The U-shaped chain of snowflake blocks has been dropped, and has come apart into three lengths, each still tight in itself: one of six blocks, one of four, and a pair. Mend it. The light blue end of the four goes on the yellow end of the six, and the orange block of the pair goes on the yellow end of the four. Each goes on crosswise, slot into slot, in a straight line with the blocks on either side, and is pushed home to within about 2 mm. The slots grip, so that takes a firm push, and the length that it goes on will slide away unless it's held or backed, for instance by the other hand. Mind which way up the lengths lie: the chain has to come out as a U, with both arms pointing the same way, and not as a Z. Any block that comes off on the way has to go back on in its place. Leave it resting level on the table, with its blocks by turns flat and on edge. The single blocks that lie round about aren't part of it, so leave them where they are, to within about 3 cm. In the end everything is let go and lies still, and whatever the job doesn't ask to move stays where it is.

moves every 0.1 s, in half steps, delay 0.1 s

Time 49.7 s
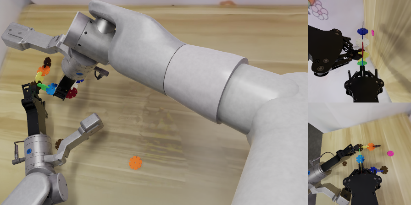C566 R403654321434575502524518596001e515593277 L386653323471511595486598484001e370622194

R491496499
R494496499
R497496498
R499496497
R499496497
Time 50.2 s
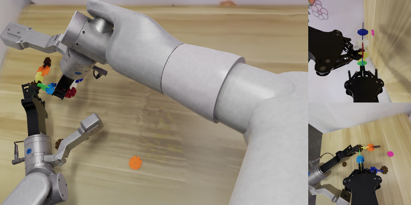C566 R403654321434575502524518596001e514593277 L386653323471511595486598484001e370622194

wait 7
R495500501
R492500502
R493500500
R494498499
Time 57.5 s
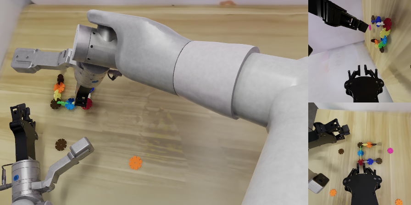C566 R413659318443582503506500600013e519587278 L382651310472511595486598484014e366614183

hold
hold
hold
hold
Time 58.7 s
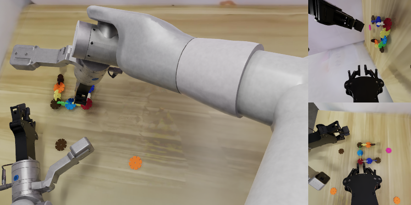C566 R414658318443582503506500600013e520586278 L382651310472511595486598484014e366614183

hold
hold
hold
hold
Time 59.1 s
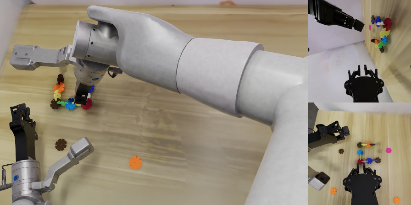C566 R414658318443582503506500600013e520586278 L382651310472511595486598484014e366614183

done
